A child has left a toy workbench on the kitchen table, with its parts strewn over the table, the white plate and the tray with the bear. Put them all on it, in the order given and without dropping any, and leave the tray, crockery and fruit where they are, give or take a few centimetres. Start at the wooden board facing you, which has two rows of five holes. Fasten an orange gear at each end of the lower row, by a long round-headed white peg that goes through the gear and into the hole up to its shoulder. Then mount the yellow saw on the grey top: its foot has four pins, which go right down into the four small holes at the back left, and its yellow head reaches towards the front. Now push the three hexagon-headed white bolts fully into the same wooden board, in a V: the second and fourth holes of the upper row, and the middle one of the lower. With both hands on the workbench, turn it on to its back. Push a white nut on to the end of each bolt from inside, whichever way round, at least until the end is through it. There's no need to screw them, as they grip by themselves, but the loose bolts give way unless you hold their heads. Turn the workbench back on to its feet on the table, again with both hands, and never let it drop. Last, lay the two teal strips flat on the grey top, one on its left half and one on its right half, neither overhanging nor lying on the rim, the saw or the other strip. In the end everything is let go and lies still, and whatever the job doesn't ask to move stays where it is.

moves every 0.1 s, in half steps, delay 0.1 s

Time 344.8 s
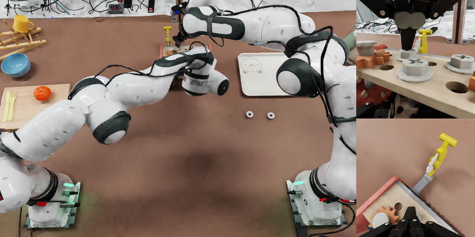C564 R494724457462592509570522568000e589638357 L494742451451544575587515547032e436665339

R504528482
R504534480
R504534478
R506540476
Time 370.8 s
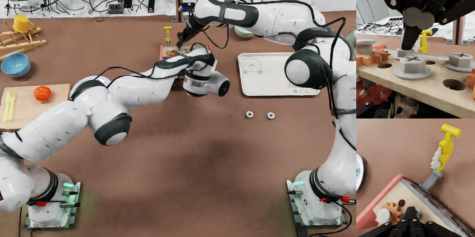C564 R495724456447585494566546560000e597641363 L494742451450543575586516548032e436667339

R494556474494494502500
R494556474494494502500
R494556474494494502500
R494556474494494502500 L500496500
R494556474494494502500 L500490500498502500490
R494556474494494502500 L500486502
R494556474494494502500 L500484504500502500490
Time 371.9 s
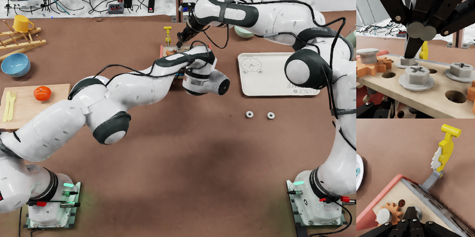C564 R495724456447585494566546560000e597641363 L494739451450542576586516548032e436665339

R494556472494494502500 L502496504
R494556472494494502500 L502498504
R494556474494494502500 L502498504
R494556474494494502500 L502498504
R494556472494494502500 L502494506504502502490
R494556472494494502500 L502488508508502504490
R494556474494494502500 L502484510510502506490
R494556474494494502500 L502480510512502508490
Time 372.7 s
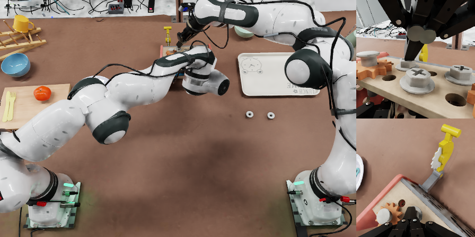C564 R495724456447585494566545560000e597641363 L494738452450541577587516548032e436664339

R494556472494494502500 L502482508510502506490
R494556472494494502500 L502486506510502506490
R494556472494494502500 L502488506508500504490
R494556472494494502500 L502490504506500504490
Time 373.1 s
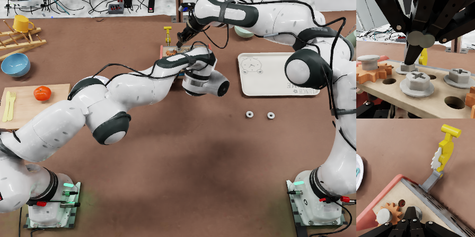C564 R495724456447585494566545560000e597641363 L494737453451538578587516547032e436664338

R494556472494494502500 L502490504506500504490
R494556472494494502500 L502492504506500504490
R494556472494494502500 L502494504
R494556472494494502500
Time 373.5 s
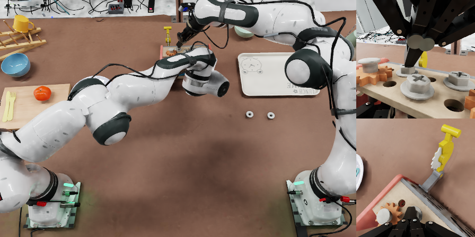C564 R495724456447585494566545560000e597641363 L494736453450536579587516547032e436664338

R494556472492494502500
R494556472492494502500 L504504500
R494556472492494502500 L504504500
R494556472492494502500 L504504500
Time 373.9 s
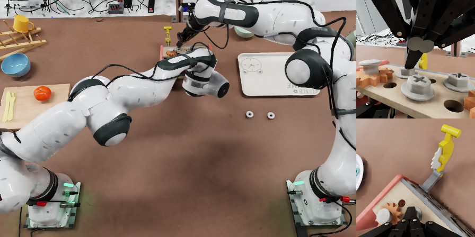C564 R495724456447585494566545560000e597641363 L494736453450535579587516547032e437664337

R494556472492494502500 L504504500
R494556472492494502500 L504504500
R494556472492494502500 L504504500
R494556472492494502500 L504504500
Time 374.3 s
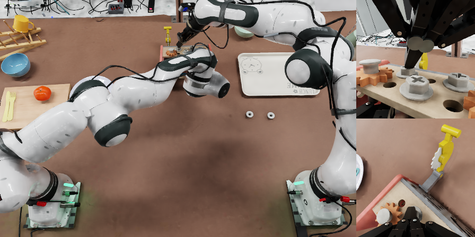C564 R495724456447585494566545560000e597641363 L494736453449534579586516548032e437666337

R494556472492494502500 L504504500
R494556472492494502500 L504504500
R494556472492494502500 L504504500
R494556472492494502500 L504504500
R494556472492494502500 L504502500496502498514
R494556472492494502500 L504502500498502498507
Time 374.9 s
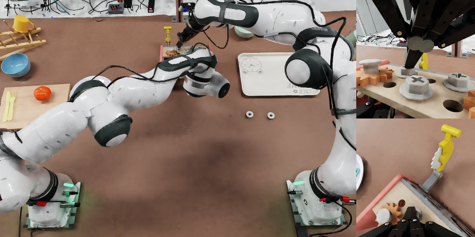C564 R495724456447585494566545560000e597641363 L494736453449534579586516548032e437666337

R494556472492494502500 L504504500498502498507
R494556472492494502500
R494556472492494502500
R494556472492494502500
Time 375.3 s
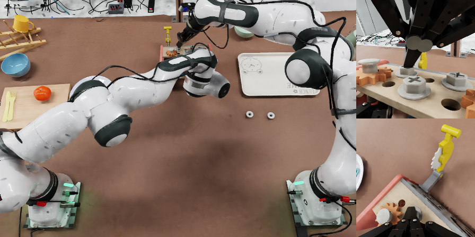C564 R495724456447585494566545560000e597641363 L494736453450534579586516548038e437666337

R494556472492494502500
R494556472492494502500
R494556472492494502500
R494556472492494502500
R494556472492494502500
R492540480492494502500 L500516494492500496500
R490524486492494502500 L500530488488498494500
R488508492492494502500 L508532472484498492500
R486492500492494502500 L514526458484498492500
R484478506494494502500 L522508442486496494500
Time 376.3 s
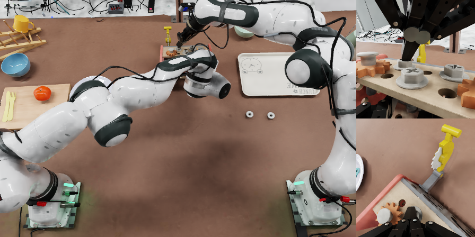C564 R495723456447585494565546560000e597641363 L496738451451538579587515547038e437666337

R482466518496496502500 L528488426488496496500
R482470522 L520480434490494498500
R482484518 L520464428492494500500
R484500514 L518454424492492502500
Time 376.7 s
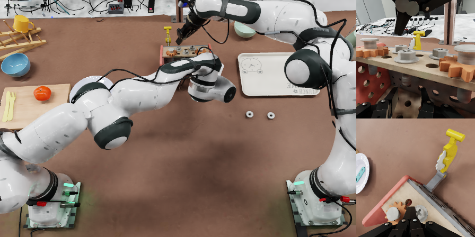C564 R495718456447584491564547561000e596641364 L503739443454543578588513545038e438665335

R486510510 L512458434492494502500
R502490500498498496540 L512456426492496502500
R516464490498496492540 L514456418494498500500
R524446490500496492540 L510460418494500502500
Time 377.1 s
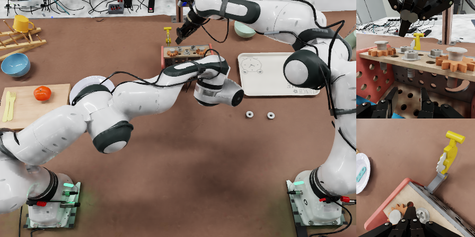C564 R495718456447584490564547561007e596641364 L508734435454544577588513545038e440663331

R540432476502494490540 L496462408494506500500
R554428462504492486532 L481468404494512500500
R568434446504490484520 L467470400496516498500
R580442434502490482507 L458466406498520496500
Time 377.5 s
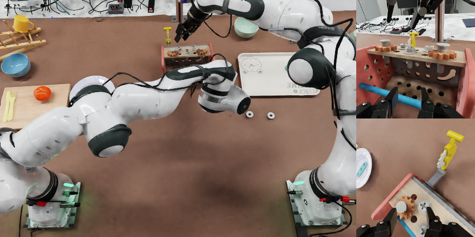C564 R498711453451587489564544563054e598636361 L515730425459546579591512540038e440655326

R586448428502490482500 L452460414500524494500
R590454426502490482500 L448460420500526494500
R592462426502488482500 L446462434500528494500
R594468424504486482500 L446462448502528494500
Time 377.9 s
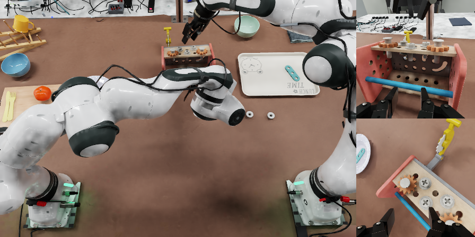C564 R506705445459590488565539565058e601626355 L516727416469548582595508530038e436641322

R592472424504486482500 L446464458502528492500
R592478424504486482500 L446466476502528492500
R592482424504486482500 L448466492500528492500
R590486426504486484500 L446468504500528492500
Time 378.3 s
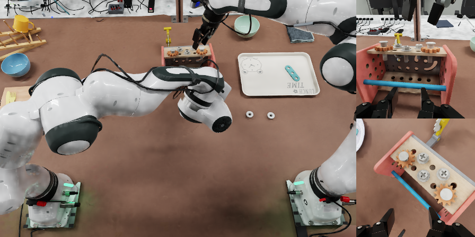C564 R519702434470594486565531569058e606615346 L516722411487548587599503514038e428627320

R590494428504486484500 L446468524500528492500
R590500428504484484500 L448470536500528492500
R588504430504484484500 L450470544500528492500
R584508430504486486500 L452478526500518494500
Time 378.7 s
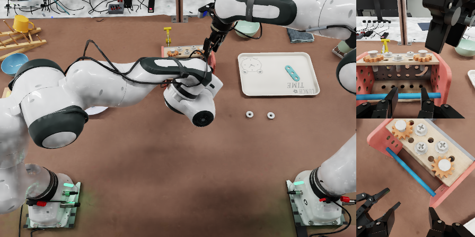C564 R530704423480597485564524573058e609608337 L515717416503548588600498498038e422620321

R582512434504486486500 L454488506498508496500
R580516436506486486500 L460494488
R578522442506486488500 L466496480
R574528446508488490500 L466496482
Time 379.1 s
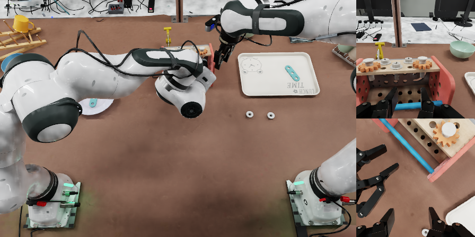C564 R540708414489598484562519576058e612603330 L513716421509549587600496492038e418618323

R570530448508488490500 L466494482
R568534450508488490500 L466496484
R566536452508486490500 L470502486
R562538454508486492500 L474508490
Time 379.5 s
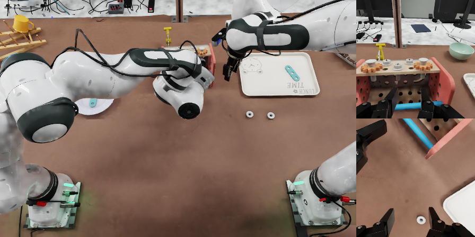C564 R552716404499599484560513579058e614600324 L512714420510548587600495492038e417616322

R558540454508488492500 L484512494
R556544454508488492500 L494512498
R552544456508488492500 L500508502
R548546458508488492500 L504504504
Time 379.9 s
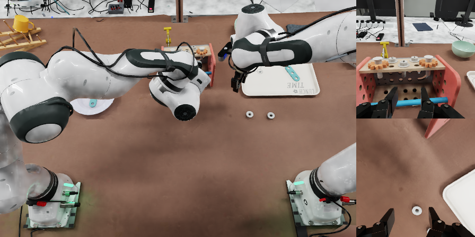C564 R561725396507599485557508582058e615599320 L508715418509549587600496492038e415614321

R546548460506488492500 L506500506
R540544462506490494500 L506500506
R526528476506494496500 L506500506
R520520482508496498500 L506500506
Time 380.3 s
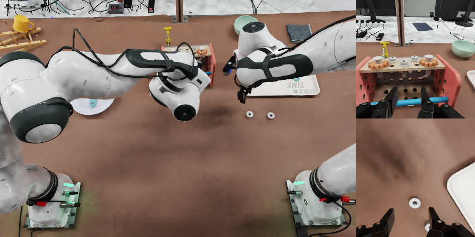C564 R569735388513598486552505585058e616598319 L508715418509549587600496492038e415614321

R516514488508496498500 L506502504
R512512490508496498500 L506502504
R510510492508496498500 L508502504
R506506496506498500500 L508502504
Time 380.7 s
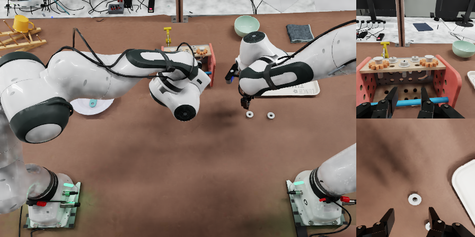C564 R573740385517598487551503586058e615598319 L508715418509549587600496492038e415614321

R502504500506498500500 L506502504
R500502502506500502500 L504502504
R500502504506500502500
R500502504506500502500
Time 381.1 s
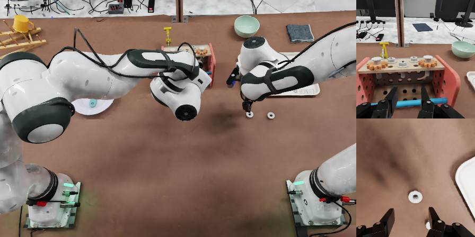C564 R575743383518597487550502587058e615598319 L509715418509548587600496492038e416615321

R500502504506498500500
R496498508506500502500
R492496510506500502500
R490492512506500504500
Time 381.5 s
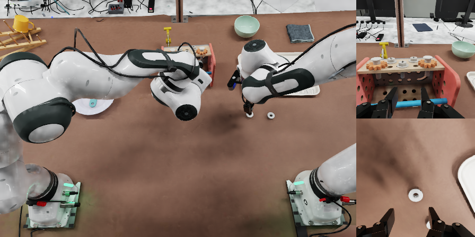C564 R577744381519597488549501587058e615598319 L509715419509548587600496492038e416615321

R488492514506500504500
R488490514506500504500
R490490514506500502500
R492490510
